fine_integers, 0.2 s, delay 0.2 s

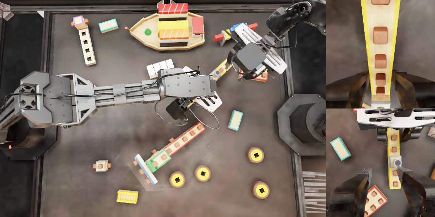R 141 -187 151, -31 33 -89, 74 67 -1, 39. L 122 -116 32, 17 -18 -97, 74 68 1, 31. Camera -29 15 697, 13 0 -99, -1 -100 0
14098,-18746,15127,-10970,-24636,-2520,3907,12230,-11589,3180,11721,26615,-1371,3123

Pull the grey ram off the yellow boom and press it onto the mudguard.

16870,-17367,14236,-10647,-24234,-2844,3930,12341,-11785,3998,11652,26536,-1593,0
